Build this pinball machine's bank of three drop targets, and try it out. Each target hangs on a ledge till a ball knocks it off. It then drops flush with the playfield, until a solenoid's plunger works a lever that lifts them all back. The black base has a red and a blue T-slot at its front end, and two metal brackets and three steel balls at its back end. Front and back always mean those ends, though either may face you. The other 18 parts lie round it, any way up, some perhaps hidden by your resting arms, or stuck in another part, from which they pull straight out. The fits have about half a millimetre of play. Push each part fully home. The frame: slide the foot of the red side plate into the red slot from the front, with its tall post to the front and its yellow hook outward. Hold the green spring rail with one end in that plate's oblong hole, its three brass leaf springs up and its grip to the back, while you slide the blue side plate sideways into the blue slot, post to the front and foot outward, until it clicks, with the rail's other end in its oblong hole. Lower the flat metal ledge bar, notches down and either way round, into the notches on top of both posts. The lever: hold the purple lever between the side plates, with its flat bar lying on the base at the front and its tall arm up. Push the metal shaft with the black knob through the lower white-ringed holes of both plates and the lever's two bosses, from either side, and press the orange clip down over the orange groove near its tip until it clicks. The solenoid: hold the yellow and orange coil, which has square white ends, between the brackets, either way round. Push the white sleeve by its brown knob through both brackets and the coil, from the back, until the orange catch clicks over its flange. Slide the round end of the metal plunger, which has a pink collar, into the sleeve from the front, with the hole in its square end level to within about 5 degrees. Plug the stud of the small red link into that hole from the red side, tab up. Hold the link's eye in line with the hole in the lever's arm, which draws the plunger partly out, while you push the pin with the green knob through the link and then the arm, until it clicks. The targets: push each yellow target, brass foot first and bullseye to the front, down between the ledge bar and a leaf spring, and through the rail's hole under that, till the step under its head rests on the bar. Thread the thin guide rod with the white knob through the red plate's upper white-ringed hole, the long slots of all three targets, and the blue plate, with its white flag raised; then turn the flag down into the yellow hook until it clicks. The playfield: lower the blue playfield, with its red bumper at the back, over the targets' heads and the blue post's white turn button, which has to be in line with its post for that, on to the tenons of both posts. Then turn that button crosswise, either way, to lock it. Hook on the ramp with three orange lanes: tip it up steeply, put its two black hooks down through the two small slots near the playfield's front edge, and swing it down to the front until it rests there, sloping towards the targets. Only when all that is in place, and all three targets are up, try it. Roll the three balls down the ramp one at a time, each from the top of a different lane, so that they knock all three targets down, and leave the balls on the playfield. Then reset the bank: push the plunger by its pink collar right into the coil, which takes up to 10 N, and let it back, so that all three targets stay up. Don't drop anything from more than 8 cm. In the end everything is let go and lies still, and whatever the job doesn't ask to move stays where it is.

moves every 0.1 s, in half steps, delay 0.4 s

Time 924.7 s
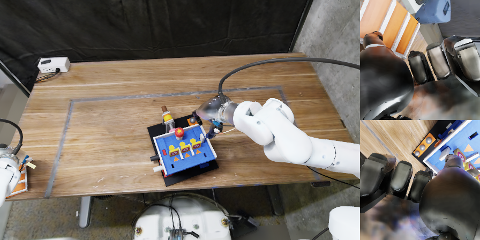C557 R520660347500600501536500407039e623622292 L344703327442577475461500592065e388623220

hold
hold
hold
hold
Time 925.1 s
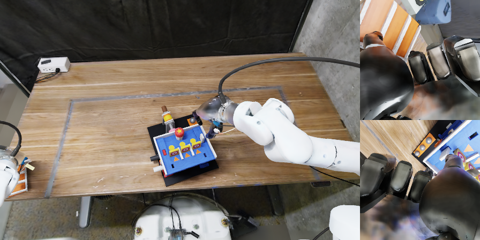C557 R520660348501600501536501407039e623620292 L343704327442577475461500592065e388623220

hold
R500520500500502502500 L491516493
R500534500498504502500 L483526488500500502500
R502536496496504500500 L485524487
R500530498 L489520491
R498526498 L486516495
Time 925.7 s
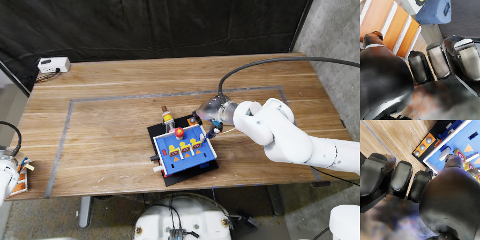C557 R520661348500600501535501407039e623621291 L342706326441577475461500592065e388623220

R500524498 L487516493
R500520498 L490512495
R502518500 L492510495
R500518500 L492510495
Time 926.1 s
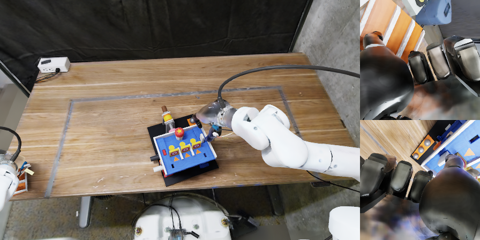C557 R520666348500600500534500406039e623623290 L340710325441577475461500592065e389624220

R500514500500502500488 L494508499500498500489
R496510498500502500488 L500506502500498500489
R492506497500500500486 L502504502500500500486
R492504497498500500491 L502504500500500500491
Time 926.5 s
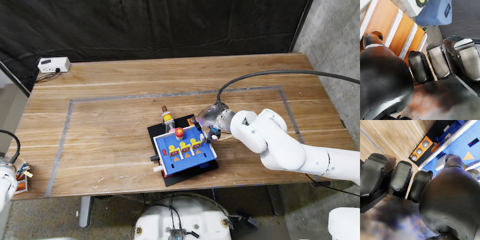C557 R520670348500600500534500406039e623624289 L338712324441577475461500592065e389625220

R494502499500500500480 L500502500500500500460
R496500500500500500483 L500500500500500500460
R498500500500500500485 L500502500500500500460
R498500500500500500485 L500502500500500500460
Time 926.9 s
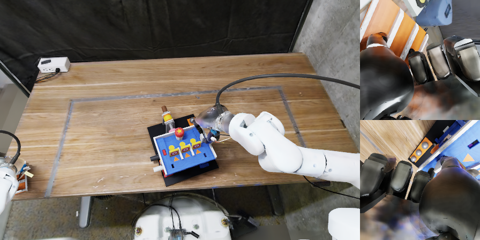C557 R520671347500600500533500406019e622625289 L338713324441577475460500592047e389625220

R498500500500500500485 L500500500500500500460
L500500498
hold
hold
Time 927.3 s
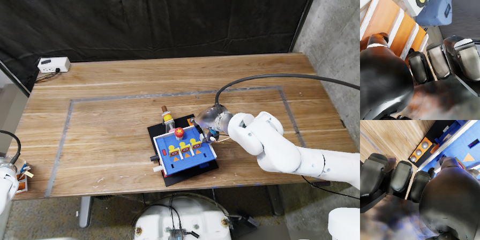C557 R520671347500600500533500406018e622626290 L338713324441577475460499592046e389625220

hold
R500500500500486500490 L502474498
R500500500502474498490 L504448498
R506500503502474496490 L526440504498510496490
R506500503502476496490 L550446505497520492490
R504500502500480498490 L550458499497520490490
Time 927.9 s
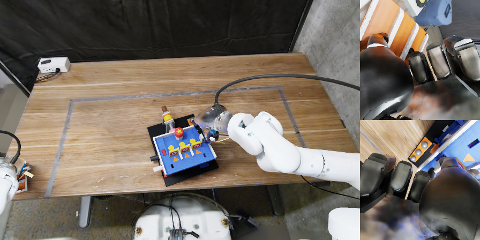C557 R519671347500600500537500407018e623624289 L339712323442577474460500592046e389624219

R504500502500482498490 L551460497497518490490
R504500502502480498490 L557462495495520487490
R504500502502480498490 L558462497495520487490
R504500502500482498490e505498492 L554462499495520489490
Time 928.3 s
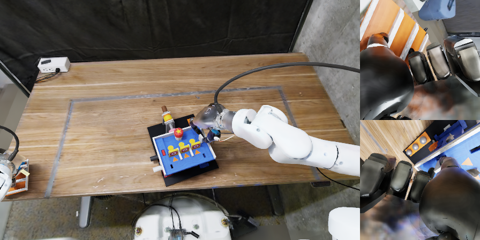C557 R519671347501600501553500415018e627618287 L347703323444580478470505595046e388619215

R504500502500480498490e503504494 L558462497495522489490
R504500500502480498490 L556464497497522490490
R504500500502480498490 L556464497497520488490
R504500500500480498490 L560464500495520487490
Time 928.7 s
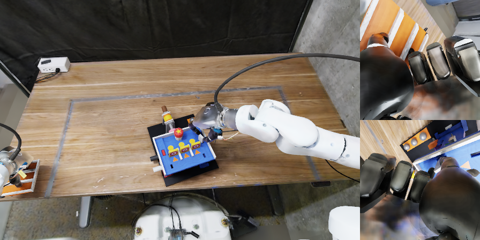C557 R519671347502600503566500425018e629614286 L362696321450585483487512598046e388616211

R504500500500482498490 L556464499495520489490
R502500500502480498490 L558464501497522490490
R500500500502478498490e491514507 L558464499495522487490
R500500500500480498490e489518507 L558464499495522487490
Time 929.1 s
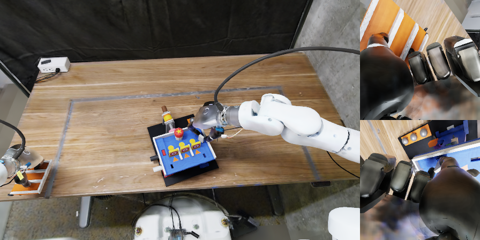C557 R519671348503600504575501434018e629614286 L373691320455588486501516599046e387613210

R500500500500480500490 L554464499495520489490
R500500500500480500490 L556466497495520489490
R500500500500480500490 L556468499497522490490
R500500500502480498490 L556468499495522489490
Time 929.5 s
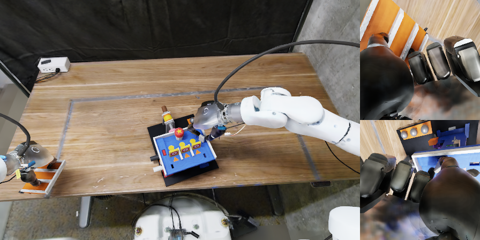C557 R519671348503600506585500447018e627615288 L388684319463592489520520596046e386610212

R500500500502480498490 L560468500495522487490
R500500500502480500490 L556468499495520489490e493494528
R500500500502478500490e484512519 L556470499495520489490e495496530
R500500500502478498490e480514520 L560468502497522488490
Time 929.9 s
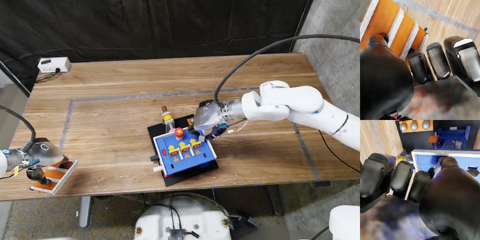C557 R519671348503600507591500458018e626616290 L399679318470595490534521592046e385608216

R498500500502480498490 L558470499495522487490
R500500500502480500490 L558470497495522487490
R500500498502478500490 L560470498495522487490
R500500500500480500490 L560472498495520489490
